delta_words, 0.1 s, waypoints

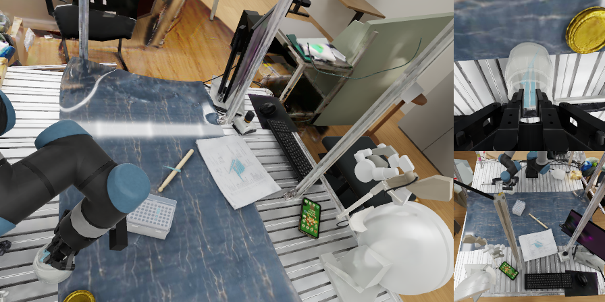R -152 683 251, -45 88 -13, 27 0 -96, 15. Camera 782, 25 69 68, 94 -34 0

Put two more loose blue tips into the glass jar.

R right 1 tipaway 0 open 13
